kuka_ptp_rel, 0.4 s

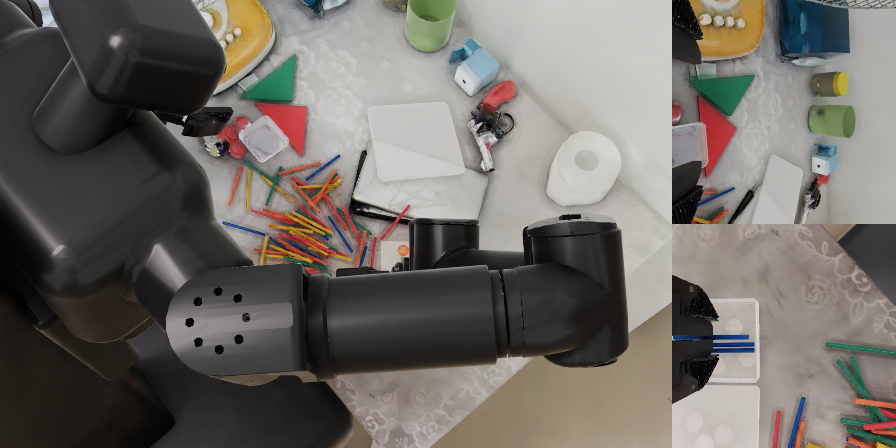R joints -105 -40 162 -125 -8 28 20, 251 -251 36, -3 3 -100, 68 73 0, 4. L joints 58 13 4 -143 10 25 -2, 265 215 138, 80 -15 -58, -16 -99 3, 82. Camera -55 -411 1307, 24 27 -93, 74 -67 0

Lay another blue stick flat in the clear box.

R: PTP_REL {A1 2.84, A2 -0.31, A3 -1.54, A4 1.83, A5 0.94, A6 0.17, A7 0.33}
R: GRIP(0.0)
